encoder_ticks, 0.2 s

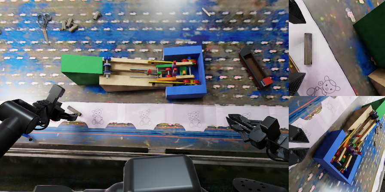R joints -24 -124 78 -138 -61 -21 10, 277 -294 214, 53 54 -65, 70 -71 -2, 9. L joints -75 92 -98 -111 67 47 -11, 339 446 56, 22 -14 -97, -52 -86 0, 97. Camera 153 -7 1102, 24 7 -97, 1 -100 -7
1771,642,2934,479,1355,1810,2157,9,1195,3091,933,784,2809,2578,1919,97

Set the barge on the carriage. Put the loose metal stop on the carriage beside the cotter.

1755,627,2861,546,1262,1836,2249,32,1195,3091,933,784,2809,2578,1919,96
